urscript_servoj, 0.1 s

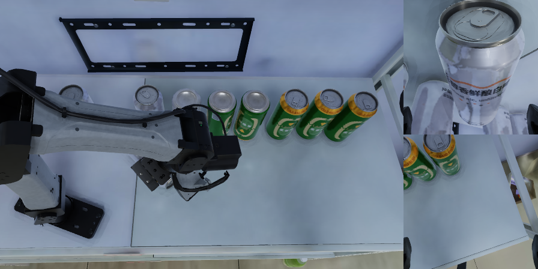R joints -12 77 97 -83 -7 -12, 278 -349 309, 46 2 -89, 4 -100 -1, 98. L joints -61 101 70 -74 -23 52, 180 123 90, 22 39 -89, -90 44 -3, 93. Camera -22 -20 713, 42 11 -90, 33 -94 4
servoj([-0.2107, 1.3469, 1.6967, -1.4503, -0.1164, -0.2165]) # right
rq_move(0) # right
servoj([-1.0589, 1.7584, 1.2173, -1.2905, -0.3961, 0.9084]) # left
rq_move(13) # left

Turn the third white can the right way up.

servoj([-1.0627, 1.8232, 1.1071, -1.1124, -0.3985, 0.9230]) # left
rq_move(10) # left
